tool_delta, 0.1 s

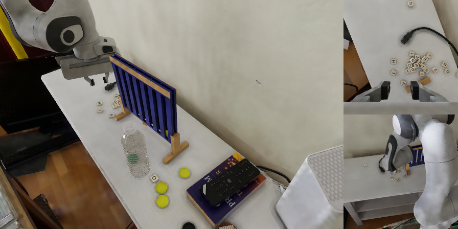R -278 441 644, 0 100 0, 96 0 29, 34. Camera 566, -3 69 72, 100 4 0

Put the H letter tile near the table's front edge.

R499503508500500498501
